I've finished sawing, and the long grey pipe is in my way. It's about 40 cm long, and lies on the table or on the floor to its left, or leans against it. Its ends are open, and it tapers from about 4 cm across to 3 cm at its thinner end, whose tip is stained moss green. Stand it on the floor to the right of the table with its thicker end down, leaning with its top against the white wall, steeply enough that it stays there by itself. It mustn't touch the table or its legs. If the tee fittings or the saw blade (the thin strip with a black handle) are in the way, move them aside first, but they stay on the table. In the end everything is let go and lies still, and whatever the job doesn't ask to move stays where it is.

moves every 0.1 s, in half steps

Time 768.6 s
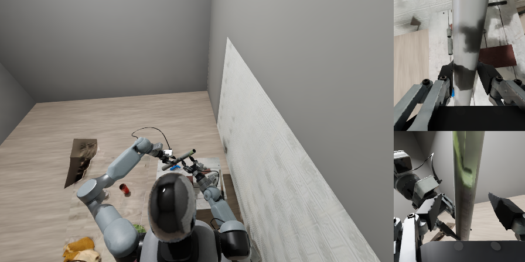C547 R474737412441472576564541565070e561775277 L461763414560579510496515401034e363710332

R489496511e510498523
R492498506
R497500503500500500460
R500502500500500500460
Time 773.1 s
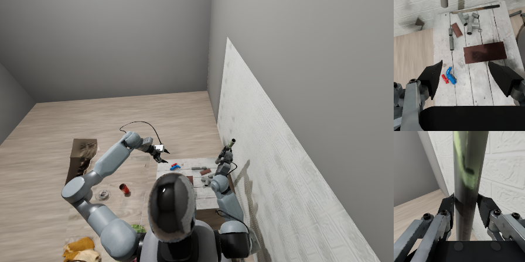C547 R551729426532510594591523467032e565773290 L449747413560579510495515401069e357694327

R520506503497508497490
R514508502497506497490
R514510502496506499490 Le499484498
R512512503496506499490e525488513 Le499484498
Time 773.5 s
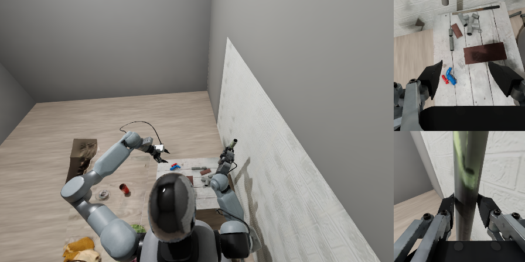C547 R555730426537511592590522462032e567772292 L449747413560579510495516401069e357692327

R512510503496504499490e531484515
R512506503497504495490
R510508501497504497490
R504508501
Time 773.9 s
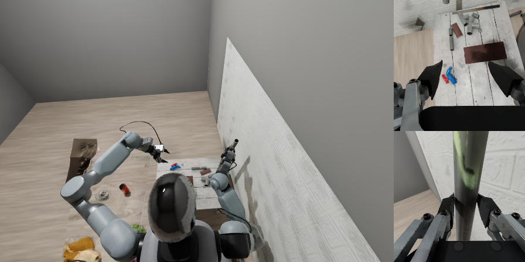C547 R557731426540512591589520459032e570770293 L449747413560579510495516401069e357692327

R500504500e512494508
Re512494508
hold
hold
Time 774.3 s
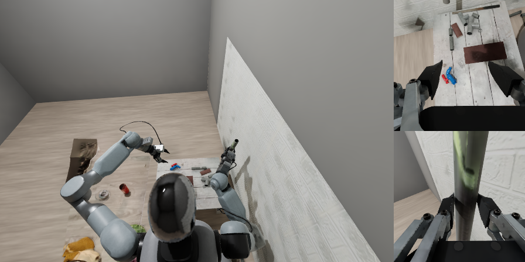C547 R557732426540512591589520458032e571770294 L449747413560579510495516401069e357692327

hold
R512510501496508499490
R525518501495516496490
R529544502492520498490
R529564502490522499490
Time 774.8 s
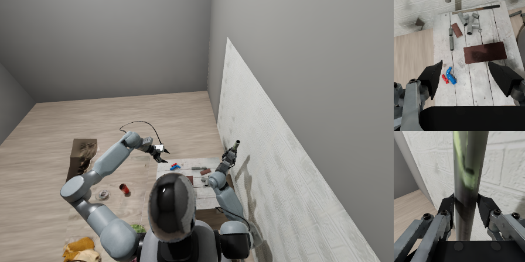C547 R563737426550515585584517448032e568771296 L449747413560579510495516401069e357692327

R525566501489520501490
R520566501489516501490
R519570499489516501490
R519576497489518503490
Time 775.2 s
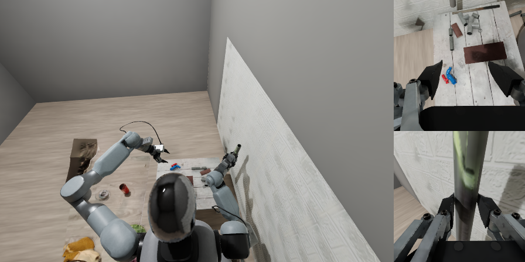C547 R567750426560521577576514436032e562773297 L449747413560579510495516401069e357692327

R511552499493512502490e461514498
R509550498493510502490e462512496
R514568495491514504490
R517584492489516503490
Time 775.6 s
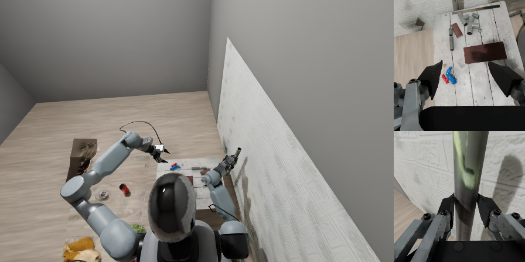C547 R570761426567526570570512429032e556775296 L449747413560579510495516401069e357692327

R509556496491510502490
R507552496493508502490
R509564496493512504490
R510580494491514504490e463508500
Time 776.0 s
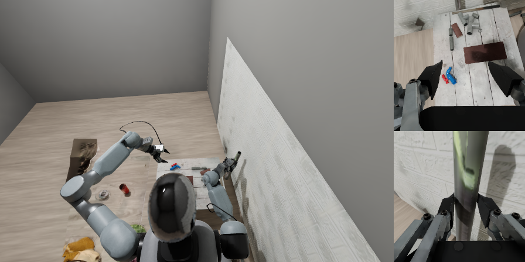C547 R571771425570530565565510425032e552776297 L449747413560579510495516401069e357692327

R507552498493508502490e471506498
R502554499495506505490
R503566497496506507490
R501582496494506509490
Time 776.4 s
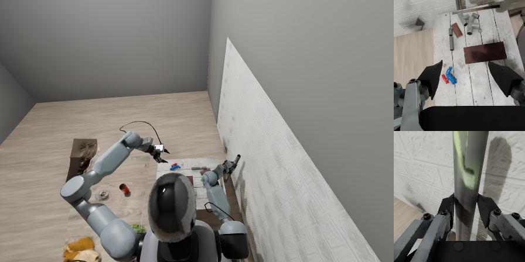C547 R572784425573535559560510420032e547777297 L449747413560579510495516401069e357692327

R504556495495504505490
R501556496496504505490
R498566499498502508490
R499580498495502509490e506500500
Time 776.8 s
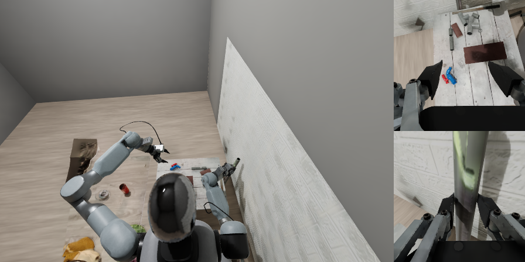C547 R572796425572540557558512419032e546777296 L449747413560579510495516401069e357692327

R502554494496502505490e514498502
R507542498
R508542500499500502490
R510546501
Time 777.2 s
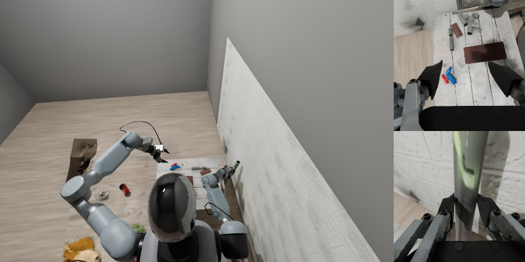C547 R572804425571541556557512419032e548777296 L449747413560579510495516401069e357692327

R511538497
R511532497498500501490e522496504
R509528496e526494505
R508516500498500501490
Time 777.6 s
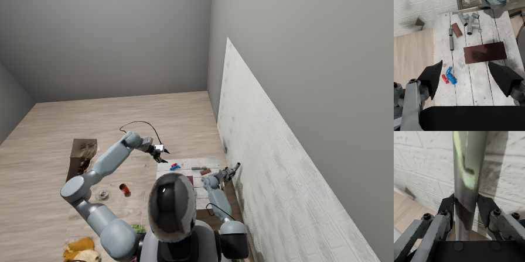C547 R574810424571543556557512419032e550776296 L449747413560579510495516401069e357692327

R504514501
R504510501
R506514500
R506514500501502502490e515496504
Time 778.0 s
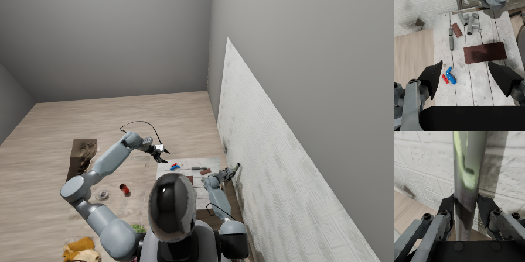C547 R574813424570544556556513418032e551776297 L449747413560579510495516401069e357692327

R506514500e519494505
R506504502
hold
hold
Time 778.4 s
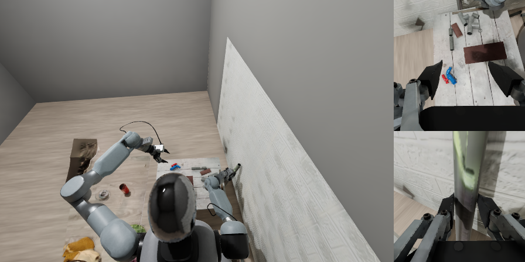C547 R575814425570544555556513418032e553775297 L449747413560579510495516401069e357692327

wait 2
R501502498498500499519
R501502498500500500519
R500500500500500500517
R500502500500500500507
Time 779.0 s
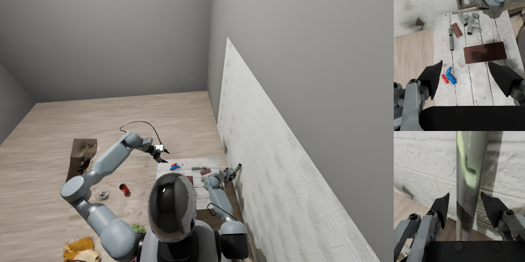C547 R575814425571544555556513418049e553775297 L449747413560579510495516401069e357692327

hold
hold
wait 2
R489494493
R479488484
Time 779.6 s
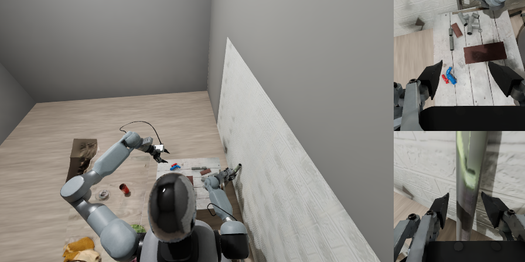C547 R575813424571544555556513418049e553776297 L449747413560579510495516401069e357691327

R468482475
R462480471
R462478473
R466482474
